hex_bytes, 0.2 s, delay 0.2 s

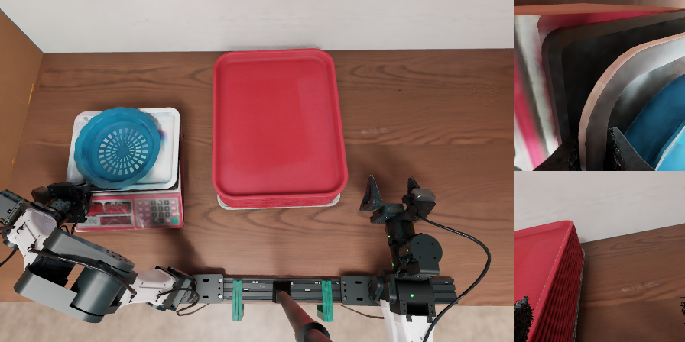R 296 726 206, -1 10 100, 99 17 -1, 90. L -460 804 222, 9 73 68, -3 -68 73, 7. Camera 916, -2 95 31, 100 2 0

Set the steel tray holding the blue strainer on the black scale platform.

8008008008008008000007FF804802800800800FFF
